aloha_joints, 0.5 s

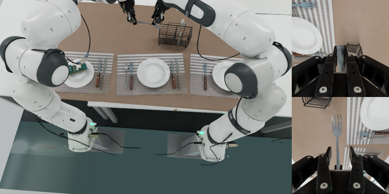R joints 21 9 10 -93 19 114 112, 533 -1 286, 1 38 -93, -100 -5 -3, 41. L joints -23 3 -7 -101 -12 111 -117, 534 104 264, 2 -24 -97, 100 8 0, 14. Camera -184 -3 1022, 35 2 -94, 7 -100 1
[-0.403, 0.053, -0.121, -1.755, -0.216, 1.932, -2.042, 0.15, 0.373, 0.160, 0.170, -1.622, 0.326, 1.984, 1.963, 0.46]

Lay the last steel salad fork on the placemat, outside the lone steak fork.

[-0.403, 0.053, -0.121, -1.755, -0.216, 1.932, -2.042, 0.00, 0.432, 0.214, 0.186, -1.594, 0.249, 2.068, 2.043, 0.46]
